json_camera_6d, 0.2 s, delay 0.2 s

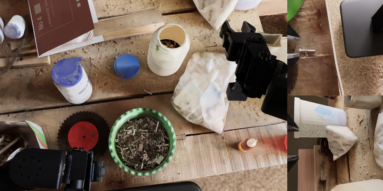R 247 -185 714, 3 -68 73, -100 -3 1, 44. L -151 228 806, 1 26 97, -100 -4 2, 24. Camera 898, 0 -29 -96
{"right": {"position": [0.247, -0.185, 0.714], "rotation": [-0.019, 0.729, 0.684, -0.999, -0.033, 0.007], "gripper": 0.044}, "left": {"position": [-0.151, 0.228, 0.806], "rotation": [-0.042, 0.965, -0.260, -0.999, -0.038, 0.017], "gripper": 0.024}}

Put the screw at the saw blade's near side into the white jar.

{"right": {"position": [0.247, -0.185, 0.714], "rotation": [-0.019, 0.729, 0.684, -0.999, -0.033, 0.007], "gripper": 0.045}, "left": {"position": [-0.158, 0.246, 0.824], "rotation": [-0.039, 0.960, -0.279, -0.999, -0.037, 0.013], "gripper": 0.026}}
